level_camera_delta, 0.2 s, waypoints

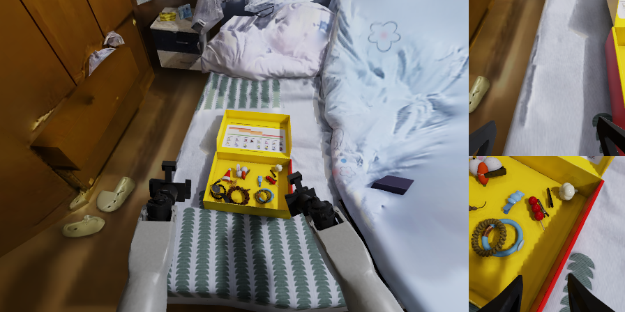R 202 764 399, -18 70 69, 93 -12 36, 40. L -226 720 430, -7 60 79, 99 11 1, 89. Base. Camera 876, -1 80 60, 100 1 0

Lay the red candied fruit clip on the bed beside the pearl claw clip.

R479506532497492497499 L500500500500500500500 B500500500
